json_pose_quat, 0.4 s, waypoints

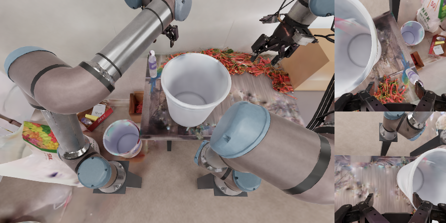R 411 -368 1125, -8 17 -98, 3 99 16, 87. L 592 40 1065, -2 -3 -100, 40 92 -4, 88. Camera -62 3 1590, 46 2 -89, 2 -100 -1
{"right": {"position": [0.411, -0.368, 1.125], "rotation": [0.041, -0.009, -0.996, -0.083], "gripper": 0.087}, "left": {"position": [0.592, 0.040, 1.065], "rotation": [0.007, -0.203, -0.979, 0.017], "gripper": 0.088}}

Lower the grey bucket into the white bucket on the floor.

{"right": {"position": [0.411, -0.366, 1.125], "rotation": [0.040, -0.010, -0.996, -0.081], "gripper": 0.088}, "left": {"position": [0.503, -0.009, 1.101], "rotation": [0.015, -0.339, -0.940, 0.035]}}
